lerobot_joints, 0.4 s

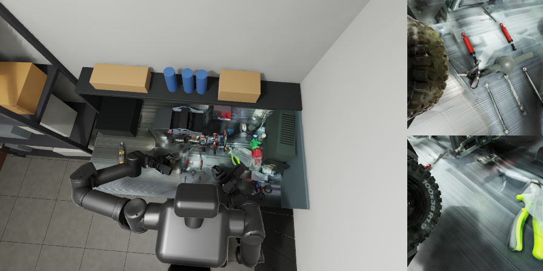R joints 35 -8 5 -133 -89 32 -58, 262 -114 64, 45 29 -84, -61 -59 -53, 95. L joints 116 102 73 -124 -2 12 -29, 289 202 64, 13 -45 -88, -89 34 -31, 93. Camera 65 -19 1357, 32 1 -95, 8 -100 2
{"right_j1.pos": 34.8, "right_j2.pos": -8.0, "right_j3.pos": 5.0, "right_j4.pos": -132.6, "right_j5.pos": -89.4, "right_j6.pos": 31.7, "right_j7.pos": -58.0, "right_grip.pos": 89, "left_j1.pos": 115.6, "left_j2.pos": 102.5, "left_j3.pos": 72.8, "left_j4.pos": -123.7, "left_j5.pos": -1.9, "left_j6.pos": 11.6, "left_j7.pos": -29.3, "left_grip.pos": 87}

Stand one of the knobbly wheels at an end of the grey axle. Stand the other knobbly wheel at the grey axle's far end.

{"right_j1.pos": 30.9, "right_j2.pos": -7.0, "right_j3.pos": 6.5, "right_j4.pos": -129.0, "right_j5.pos": -104.1, "right_j6.pos": 21.5, "right_j7.pos": -68.7, "right_grip.pos": 51, "left_j1.pos": 118.6, "left_j2.pos": 103.3, "left_j3.pos": 72.9, "left_j4.pos": -113.5, "left_j5.pos": 9.4, "left_j6.pos": -4.2, "left_j7.pos": -25.0, "left_grip.pos": 49}
